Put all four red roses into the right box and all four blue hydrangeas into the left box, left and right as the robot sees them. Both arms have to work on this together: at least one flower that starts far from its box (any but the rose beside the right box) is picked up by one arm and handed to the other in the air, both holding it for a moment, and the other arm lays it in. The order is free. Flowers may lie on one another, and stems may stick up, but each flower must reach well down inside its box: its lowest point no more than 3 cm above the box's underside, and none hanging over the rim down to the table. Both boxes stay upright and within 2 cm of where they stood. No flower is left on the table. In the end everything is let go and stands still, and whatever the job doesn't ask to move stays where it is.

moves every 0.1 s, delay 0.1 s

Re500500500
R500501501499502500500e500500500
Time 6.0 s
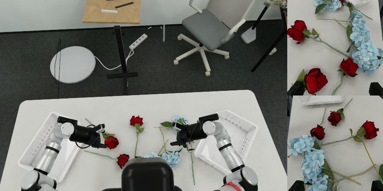C563 R540792331425566503520517597090e604743267 L443794328574568501524475406089e387739265

R500502502497503500500e499501500
R501503502495505500500e499501501
R500504503494507500500e499502501
R500505503493508499500e498502501
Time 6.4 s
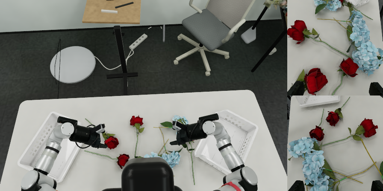C563 R541793332425566504525522594090e604743267 L443794328574568501524475406089e387739265

R500506504492509499500e498503501
R500506505491510500500e497503502
R501507506490512500500e497503502
R501507506489513500500e497503501
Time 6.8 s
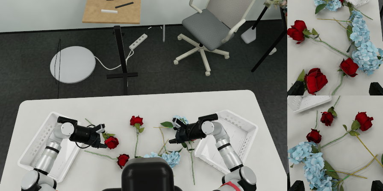C563 R541795333427568507539534586090e603744268 L443794328574568501524475406089e387739265

R500508506488514500500e497503502
R500508507488515500500e497504502
R501509507487516500500e496504502
R501509507487517501500e496504502
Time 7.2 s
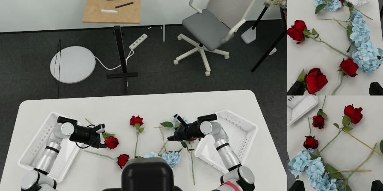C563 R542798336429570510556548568090e602745268 L443794328574568501524475406089e387739265

R500509508487518501500e496504502
R500510507486518501500e495504503
R500509507485518502500e495504503
R500509508485519502500e495504503
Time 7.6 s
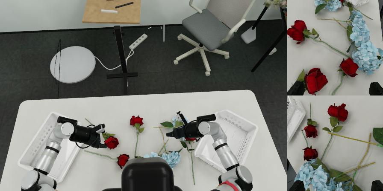C563 R542802339432572514571560538090e600746269 L443794328574568501524475406089e387739265

R500510509486520501500e495504503
R500510508486520502500e495504502
R500510507486520502500e495504502
R501510507486520502500e495504502
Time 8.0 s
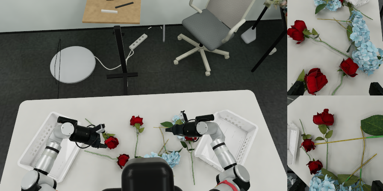C563 R542806342435574518576565502090e598748270 L443794328574568501524475406089e387739265

R500509508486520503500e494504503
R500510508486521503500e494504503
R499509507487520503500e495504502
R499509506487520503500e495504502
